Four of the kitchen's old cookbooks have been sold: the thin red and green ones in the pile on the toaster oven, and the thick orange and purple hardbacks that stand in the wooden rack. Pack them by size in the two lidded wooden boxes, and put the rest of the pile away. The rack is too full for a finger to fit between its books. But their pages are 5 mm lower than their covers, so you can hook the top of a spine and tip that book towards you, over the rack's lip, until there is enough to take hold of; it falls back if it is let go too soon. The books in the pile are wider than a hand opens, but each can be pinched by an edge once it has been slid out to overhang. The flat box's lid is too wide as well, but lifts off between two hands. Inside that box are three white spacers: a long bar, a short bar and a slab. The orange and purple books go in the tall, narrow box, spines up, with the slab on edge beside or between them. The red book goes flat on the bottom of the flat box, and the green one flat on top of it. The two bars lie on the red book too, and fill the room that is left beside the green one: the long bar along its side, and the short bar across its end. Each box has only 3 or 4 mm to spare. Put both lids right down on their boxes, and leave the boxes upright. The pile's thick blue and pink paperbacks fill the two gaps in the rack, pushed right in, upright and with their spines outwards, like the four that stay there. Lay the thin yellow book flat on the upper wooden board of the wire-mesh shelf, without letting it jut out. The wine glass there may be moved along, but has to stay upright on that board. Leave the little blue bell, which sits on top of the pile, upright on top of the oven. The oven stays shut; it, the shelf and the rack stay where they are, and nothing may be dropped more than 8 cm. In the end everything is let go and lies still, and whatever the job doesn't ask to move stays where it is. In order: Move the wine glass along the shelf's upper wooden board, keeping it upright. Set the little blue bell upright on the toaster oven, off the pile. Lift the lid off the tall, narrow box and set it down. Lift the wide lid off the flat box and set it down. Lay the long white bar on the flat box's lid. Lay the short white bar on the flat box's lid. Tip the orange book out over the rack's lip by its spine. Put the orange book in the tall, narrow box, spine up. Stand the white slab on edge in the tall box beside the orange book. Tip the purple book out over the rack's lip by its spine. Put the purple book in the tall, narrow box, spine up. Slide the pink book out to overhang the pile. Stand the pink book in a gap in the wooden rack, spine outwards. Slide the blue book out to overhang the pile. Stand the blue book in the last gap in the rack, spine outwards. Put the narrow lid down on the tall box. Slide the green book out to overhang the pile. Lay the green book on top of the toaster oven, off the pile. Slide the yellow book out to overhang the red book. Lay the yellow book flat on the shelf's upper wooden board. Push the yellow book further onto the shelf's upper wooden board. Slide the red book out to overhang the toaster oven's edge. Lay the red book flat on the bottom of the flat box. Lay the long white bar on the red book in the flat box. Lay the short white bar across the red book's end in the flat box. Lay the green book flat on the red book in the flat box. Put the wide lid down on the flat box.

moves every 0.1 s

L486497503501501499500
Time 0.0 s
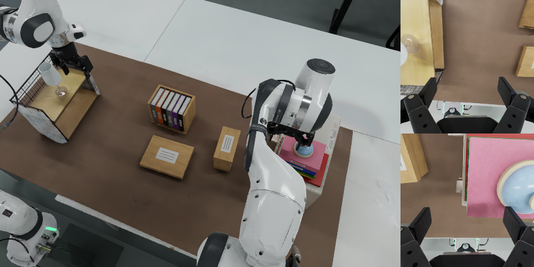C560 R562721365496600492592500461087e516664263 L374718439501600493596497474087e324663335

L471494507
L459491509501503498500
L452488510502504497500
L450486507502504497500
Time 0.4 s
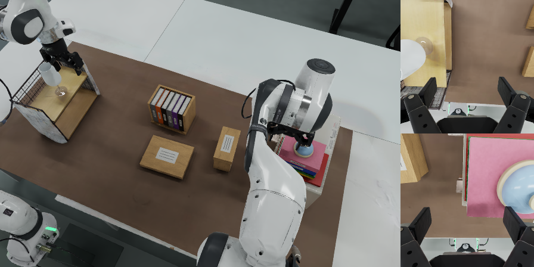C560 R562721365496600492592500461087e516664263 L363717443502600494596496473087e323663335

L452485504502504497500
L454486503502504497500
L455487502502505496500
L456487502501505496500
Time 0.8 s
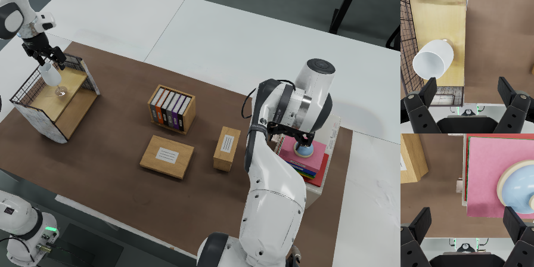C560 R562721365496600492592500461087e516664263 L348713447504600497595495470087e320663334

L456488502501505496500
L457488503501504496500
L461487504501504496500
L476498508501501498500
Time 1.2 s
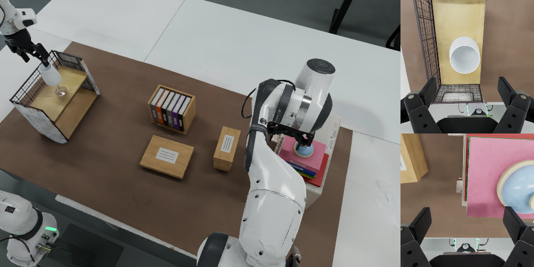C560 R562721365496600492592500461087e516664263 L334711450505600498594495468087e318663334

L491508512501498501500
L508521513501496503500
L516529515502495505500
L516531513502494505500
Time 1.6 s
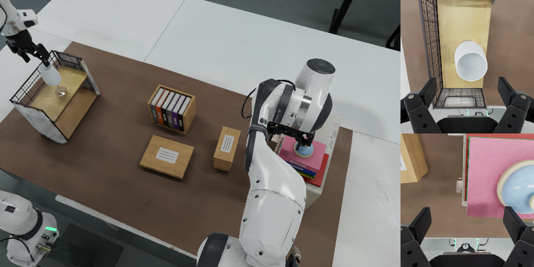C560 R562721365496600492592500461087e516664263 L334714452504600499595496470087e318663335

L511529509501496505500
L505524504501497503500
L501520502501498503500
L499513501502499502500
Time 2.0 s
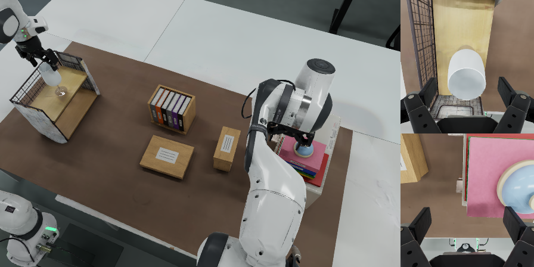C560 R562721365496600492592500461087e516664263 L337723454502600499596498473087e319663336

L499511500
L500509500
L500509499
L499509499
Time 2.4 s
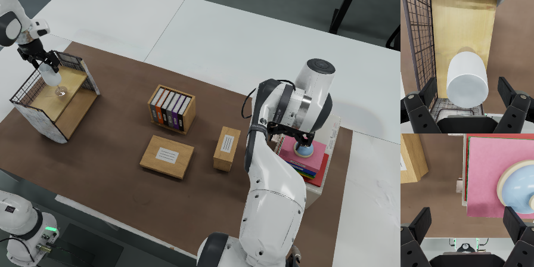C560 R562721365496600492592500461087e516664263 L337726455502600499596498473087e319663336

L499510498
L499510498
L499507498
L499503498
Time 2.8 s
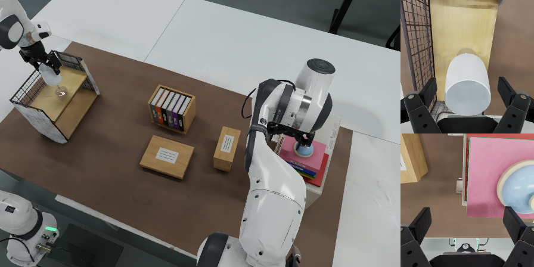C560 R562721365496600492592500461087e516664263 L337729455502600499596498473087e319663336

L499500498
L499499498
L499499498
L499499498
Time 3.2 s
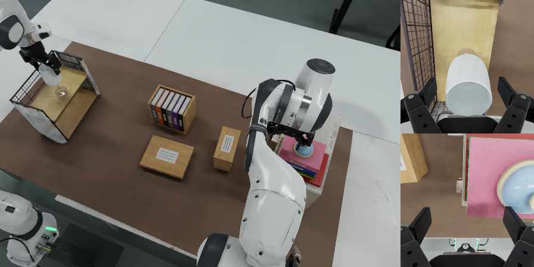C560 R562721365496600492592500461087e516664263 L336729455501600499596499473087e319663336

L500499497
L501499496
L501499497
L500499498
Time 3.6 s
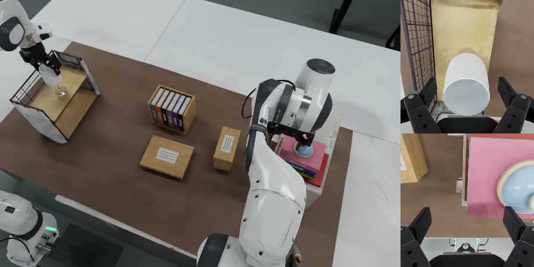C560 R562721365496600492592500461087e516664263 L337729454500600500596500473087e319663335

hold
hold
hold
hold
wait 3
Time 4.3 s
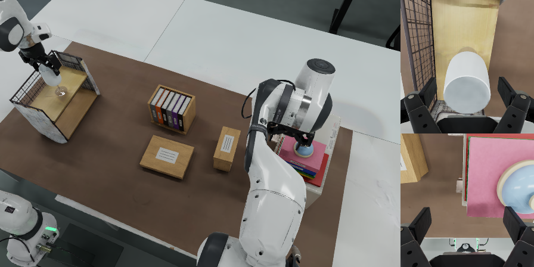C560 R562721365496600492592500461087e516664263 L337729454500600501596500473087e319663334

L500500501499500500460
L500500501499500500460
L500500501499500500460
L500500501499500500460
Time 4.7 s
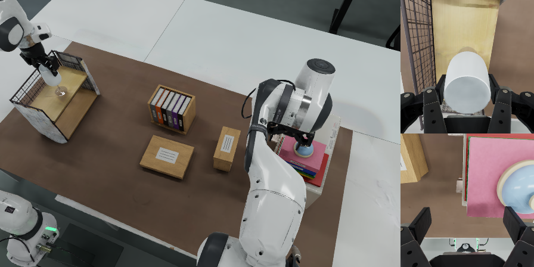C560 R562721365496600492592500461087e516664263 L337729454500600501596500473061e319663334

L501501501499500500460
L500500501499500500460
L500500501499500500460
hold
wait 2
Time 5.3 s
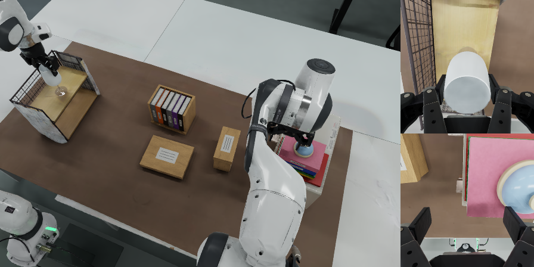C560 R562721365496600492592500461087e516664263 L337729454500600500596500473061e319663335

hold
hold
hold
hold
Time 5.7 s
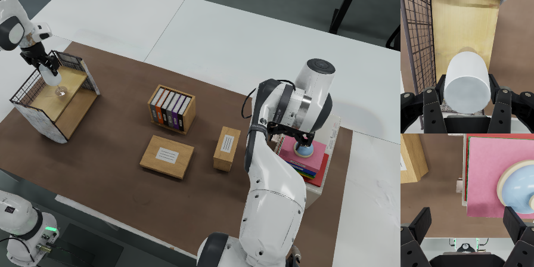C560 R562721365496600492592500461087e516664263 L337729454500600500596500473061e319663335

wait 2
L500493499
L500485498
L497484489
L495484482
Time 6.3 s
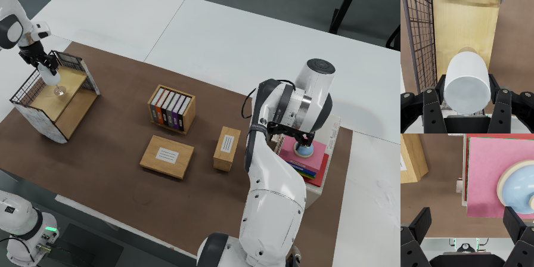C560 R562721365496600492592500461087e516664263 L336727454500600499597500474061e319663335

L492488473
L489490465
L487493459
L487495456
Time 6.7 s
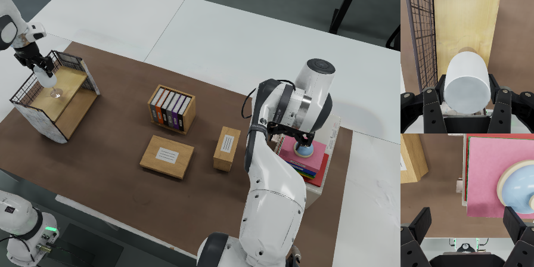C560 R562721365496600492592500461087e516664263 L334725449500600498597499474061e318662332

L489496463503501500490
L489498466503501501490
L490500470503501501490
L491501473503501501490
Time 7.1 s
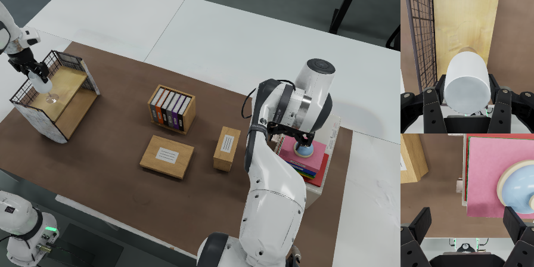C560 R562721365496600492592500461087e516664263 L332725440501600498597499475061e316662323

L492504477503501501490
L493505481503501501490
L493505485504501501490
L494506489504501501490
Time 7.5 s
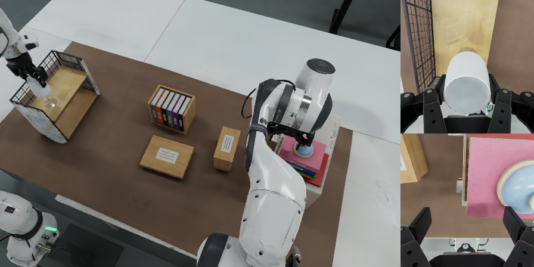C560 R562721365496600492592500461087e516664263 L331726437501600497597498474061e315662320

L495507492505501501490
L496508493504501501490
L496505493504501501490
L496502494504501501490
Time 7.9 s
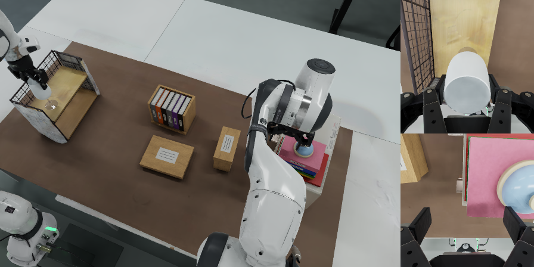C560 R562721365496600492592500461087e516664263 L331729436501600496597499474061e314662319

L496500494505501500490
L496500494505501501490
L496500494504501501490
L496500494504501501490
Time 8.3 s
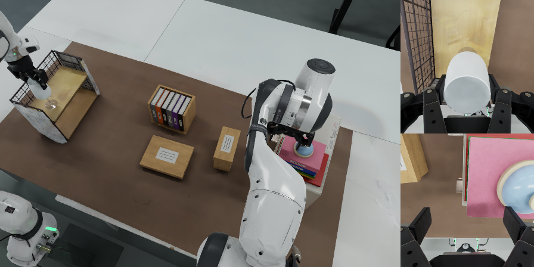C560 R562721365496600492592500461087e516664263 L330729436500600498597499474061e314662318

L497499494503501500490
L498499494
L499499496
hold
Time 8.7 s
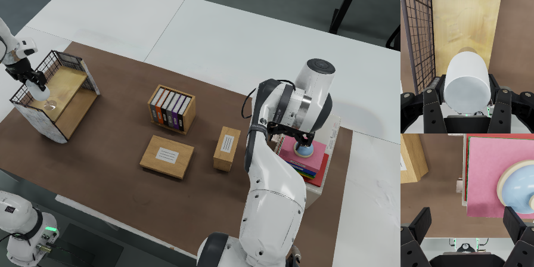C560 R562721365496600492592500461087e516664263 L329729434501600500597499474061e313662315

hold
L500501503
L500501503
L500501503
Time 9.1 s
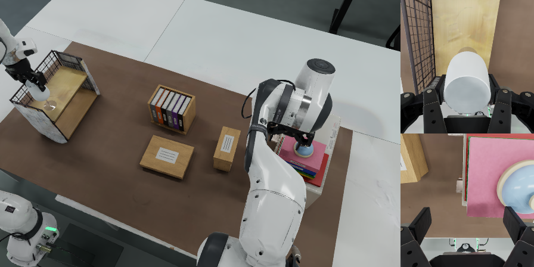C560 R562721365496600492592500461087e516664263 L330729434500600501596500474061e313662314

L500501503
L500501503
L500501503
L500501503
L500500503
L501499503
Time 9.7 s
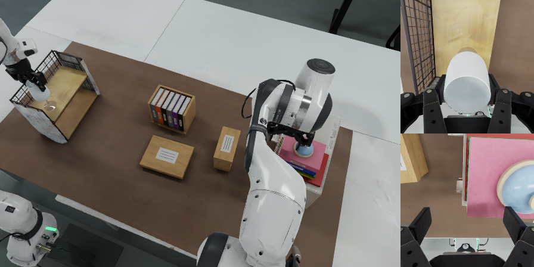C560 R562721365496600492592500461087e516664263 L329729434500600500596500473061e314662315

L501499502
L501499502
L500499502
hold
hold
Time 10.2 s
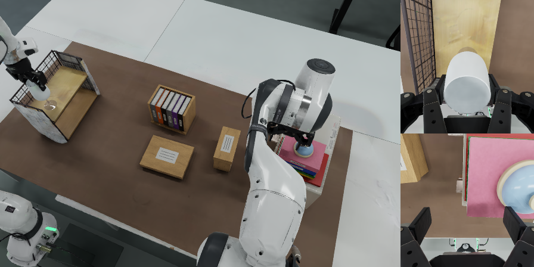C560 R562721365496600492592500461087e516664263 L329729435500600500596500474061e314662315

L500499499500500500526
L500499499500500500526
L500499498500500500526
L500499498500500500521
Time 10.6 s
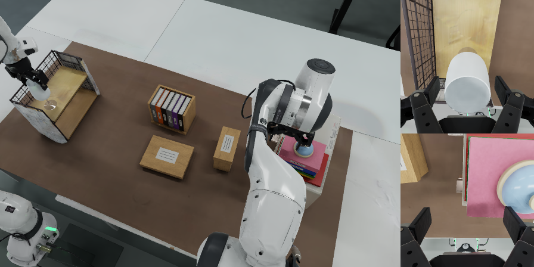C560 R562721365496600492592500461087e516664263 L330729435500600501596500474084e314662315

L500500498500500500507
L500500497
L500500497
L500500497
L500500497
L500500497
L500500497
L500500497
L500500497
L500500498
L500500498
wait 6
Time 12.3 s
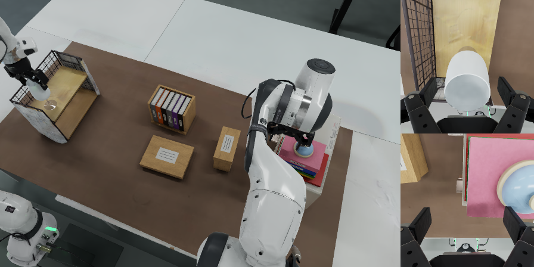C560 R562721365496600492592500461087e516664263 L329728435500600500596500474087e314662315

hold
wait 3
R517487498504498498500 L500482501
R533474496509497495500 L500464501
R549461495513495493500 L505452500499498502500
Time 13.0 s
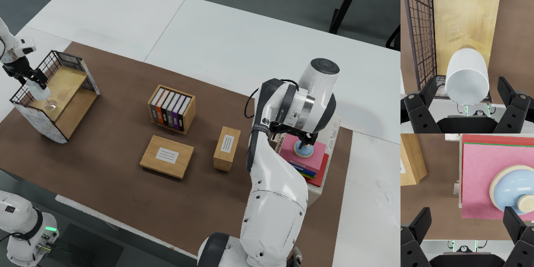C560 R566718366498600496593500462087e517664262 L329725434500600500596500474087e314662315

R557453491515494491500 L510445500498496504500
R548468490514496492500 L529460500493488511480
R537485492512499494500 L547476500488481518480
R518512496508502496500 L565495503483475525461
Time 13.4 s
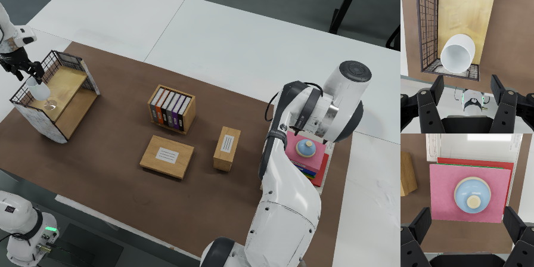C560 R580709365504600508593499464087e517663259 L334712429494600497598505481070e315662315

R504533499505503499500 L577507508479472528477
R497540498503502500500 L580515512479470528465
R494538496 L580519514481469527481
R493528494 L576524512485469523473
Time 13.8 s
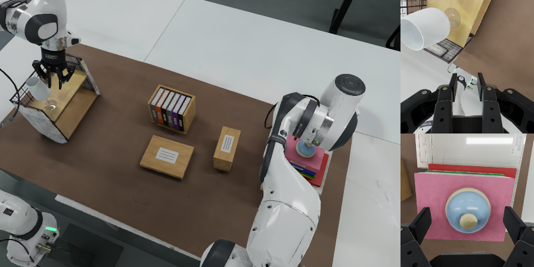C560 R583720366505599510593499462087e517663258 L359715424469591470594534508032e328665340

R493520493 L572526507490469519487
R492512492 L568530500496469513482
R493508493 L567533492500469508492
R493504493 L564538484506469501492
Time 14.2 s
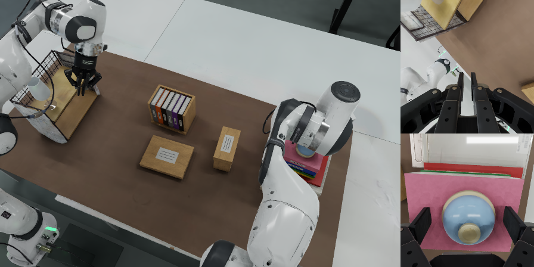C560 R583725366505599510593499462087e517663257 L378726423467584458581548533013e338673356

R493502494 L560542480511470498500
R494500494 L557549476516471495500
R494499495 L552554469519471494500
R494498495 L549556463520471493500
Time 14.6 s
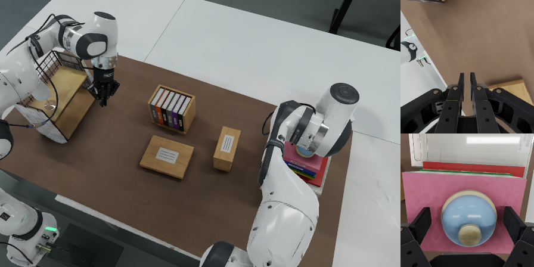C560 R583726366505599511593499462087e517663257 L395737421479591464571540558012e339671352

R494497495 L546557459521471493500
R494497495 L544557458521471493500
R494497495 L544558460521470492500
R495498496 L539552465518473492500
